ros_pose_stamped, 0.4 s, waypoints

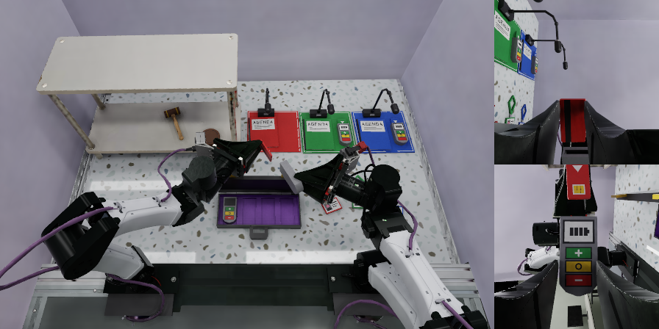R 193 -117 239, 51 86 -6, -4 -5 -100, 40. L 297 -12 232, 84 -55 -4, 3 -2 100, 29. Camera -176 -5 964, 49 2 -87, 0 -100 -2
right_pose: {position: {x: 0.1926, y: -0.1168, z: 0.2392}, orientation: {x: -0.703, y: 0.197, z: -0.175, w: 0.661}}
right_gripper: {position: 0.0398}
left_pose: {position: {x: 0.2969, y: -0.0115, z: 0.2319}, orientation: {x: 0.634, y: 0.343, z: 0.330, w: 0.609}}
left_gripper: {position: 0.0288}

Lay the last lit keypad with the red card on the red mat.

right_pose: {position: {x: 0.1860, y: -0.1143, z: 0.2524}, orientation: {x: -0.694, y: 0.171, z: -0.174, w: 0.678}}
right_gripper: {position: 0.0000}
left_pose: {position: {x: 0.2853, y: -0.0161, z: 0.2455}, orientation: {x: 0.617, y: 0.346, z: 0.337, w: 0.621}}
left_gripper: {position: 0.0000}
